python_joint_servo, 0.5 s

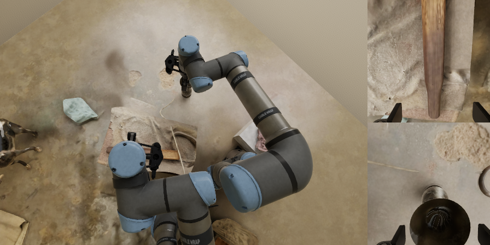R joints 68 -85 104 -109 -90 -57, 524 -244 202, 1 0 -100, 58 -82 0, 88. L joints 58 -112 101 -84 -74 106, 400 170 394, 21 19 -96, -67 74 0, 87. Camera 266 14 1059, 12 -11 -99, -68 -74 0
right.servo_j([1.192, -1.483, 1.813, -1.907, -1.566, -1.002])
right.gripper.move(0.088)
left.servo_j([1.009, -1.963, 1.767, -1.460, -1.296, 1.847])
left.gripper.move(0.087)

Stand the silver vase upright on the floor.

right.servo_j([1.191, -1.519, 1.699, -1.755, -1.564, -1.002])
